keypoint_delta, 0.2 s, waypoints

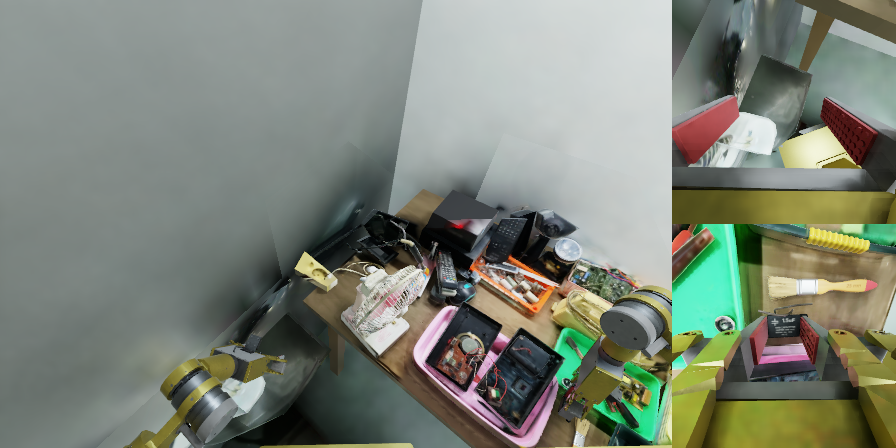R 522 806 195, 3 98 -17, -63 -12 -77, 36. L -182 829 319, 16 88 45, 95 -1 -33, 83. Base. Camera 857, 0 73 68, 100 0 0

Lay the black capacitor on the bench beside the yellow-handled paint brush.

R498515499494498489509501507 L500500500
